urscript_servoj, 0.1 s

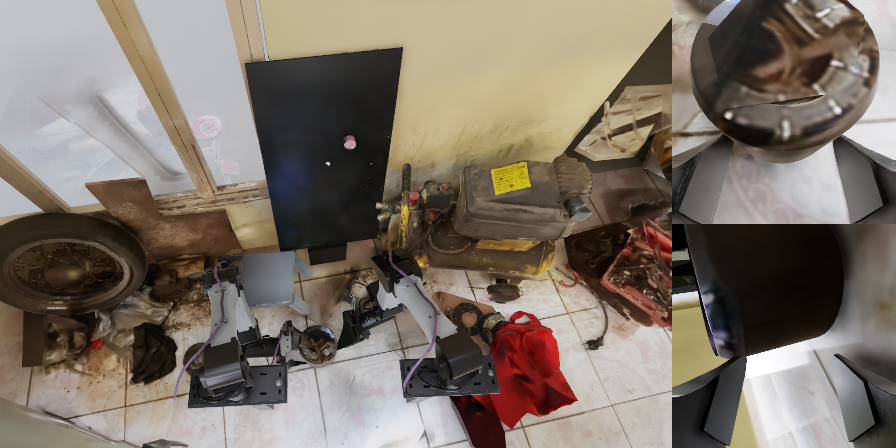R joints 18 208 103 18 -66 -4, 161 -15 52, -26 88 -40, 24 -34 -91, 76. L joints 12 209 88 7 69 116, 153 116 48, 6 -94 -33, -100 -6 -1, 87. Camera -112 34 1413, 46 -3 -89, -4 -100 1
servoj([0.3101, 3.6285, 1.7915, 0.3184, -1.1545, -0.0738]) # right
rq_move(32) # right
servoj([0.2179, 3.6474, 1.5367, 0.1256, 1.2020, 2.0211]) # left
rq_move(0) # left

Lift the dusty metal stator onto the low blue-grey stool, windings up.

servoj([0.3043, 3.6389, 1.8013, 0.3103, -1.1635, -0.0878]) # right
rq_move(31) # right
servoj([0.1858, 3.6436, 1.5620, 0.1180, 1.1344, 1.9715]) # left
